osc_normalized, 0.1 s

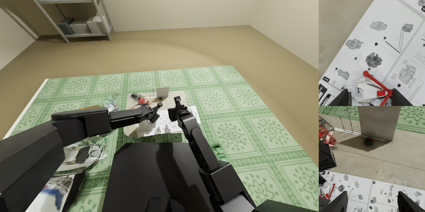R 489 -59 150, 76 26 -60, 32 -95 -1, 52. L 487 57 24, 25 -28 -93, -74 -67 0, 45. Base. Camera 218 26 645, 50 0 -86, -1 -100 0

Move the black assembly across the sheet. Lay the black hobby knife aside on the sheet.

[0.082, -0.019, -0.048, -0.007, -0.002, -0.013, 0.15, -0.010, 0.018, 0.069, 0.008, 0.003, -0.005, 0.09, 0.000, 0.000, 0.000]
